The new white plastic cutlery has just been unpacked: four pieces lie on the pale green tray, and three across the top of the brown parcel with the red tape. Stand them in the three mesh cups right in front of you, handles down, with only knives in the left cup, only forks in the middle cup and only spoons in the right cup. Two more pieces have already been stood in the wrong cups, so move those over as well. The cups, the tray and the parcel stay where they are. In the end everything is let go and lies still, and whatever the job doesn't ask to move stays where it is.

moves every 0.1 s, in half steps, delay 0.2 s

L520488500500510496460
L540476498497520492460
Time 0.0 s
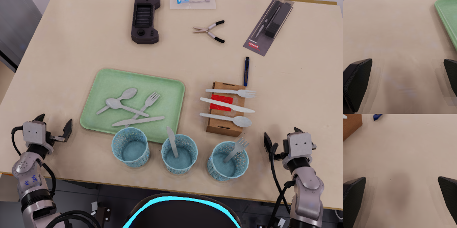C567 R582658303495541591598482513082e567638219 L414661315511531594598510485082e436634237

L570458495495532486472
L586446493492538483491
L601440489492542481500
L607438485490542479500
L610436478490542479500
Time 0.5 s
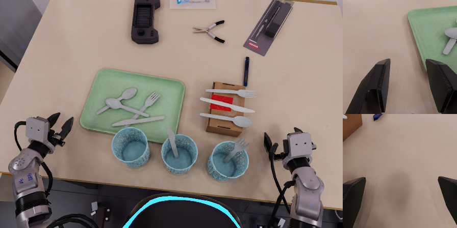C567 R582658303495541591598482513082e567638219 L425654313531532590594503467041e434633233

L614434474488542481500
L602442473490538483500
L588452473490532485500
L576458474491526487500
L550470481493518491500
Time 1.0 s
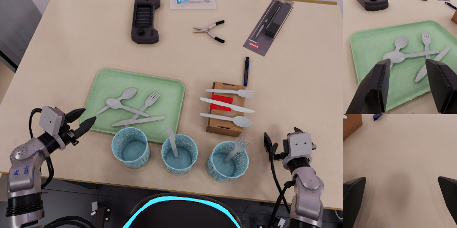C567 R582658303495541591598482513082e567638219 L448641309560532573579488440040e431629232

L550472479495516492500
L556470476495518492500
L571464470493524491500
L548474479495518492500
L552480475493518493500
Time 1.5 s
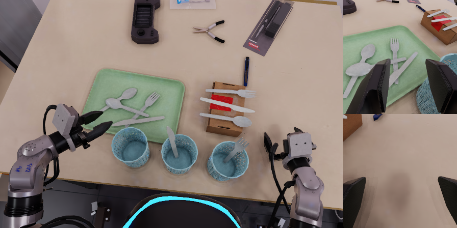C567 R582658303495541591598482513082e567638219 L462634304573532560568480429040e430627232

L557484468491520493500
L569482463491524493500
L551488471493518495500
L541492474494514497500
L536494476494512497500
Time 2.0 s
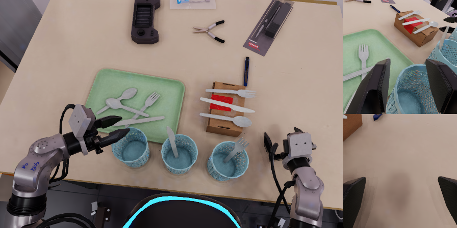C567 R582658303495541591598482513082e567638219 L475630297583531546554474420040e430626235

L534494476494512497500
L528496479494510497500
L522498484494508497500
L517498488496506496500
L515496490496504496500
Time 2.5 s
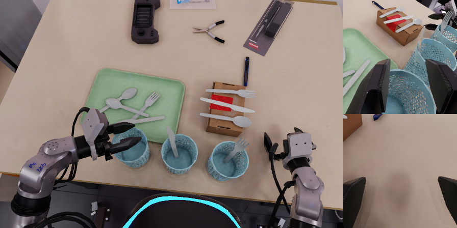C567 R582658303495541591598482513082e567638219 L482629292587531537546470417040e430627236

L515496490498504496500
L515496490498504496500
L513498491498504496500
L510496495
L504496500
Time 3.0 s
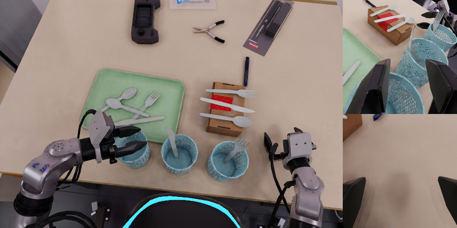C567 R582658303495541591598482513082e567638219 L486629289589531533543468415040e430627237

hold
hold
hold
L491490491498498500500
L482482482496496500500
L499488486494496503500
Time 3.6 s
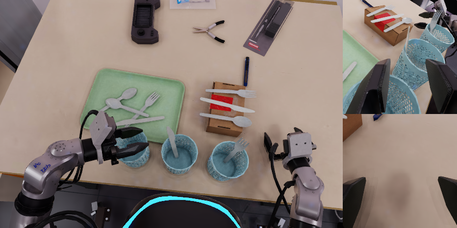C567 R582658303495541591598482513082e567638219 L487629289590531532541467415040e430627237

L522496498494496505500
L548512513496496502500
L564526517
L565532521
L558530520
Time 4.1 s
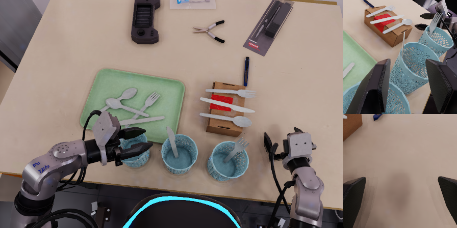C567 R582658303495541591598482513082e567638219 L490627289588533534544467417040e431628240

L546528519
L540522516
L525516511
L517510508
L507504507
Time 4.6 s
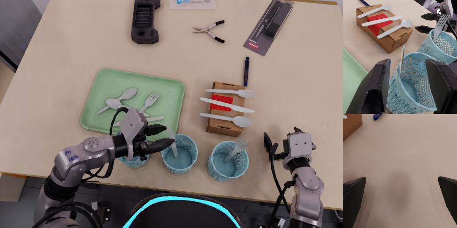C567 R582658303495541591598482513082e567638219 L502632292588534533544465417040e438632247

L505500506
L502498504502500498460
L502498502502500498460
L502496502502500498475
L500498502500500498495
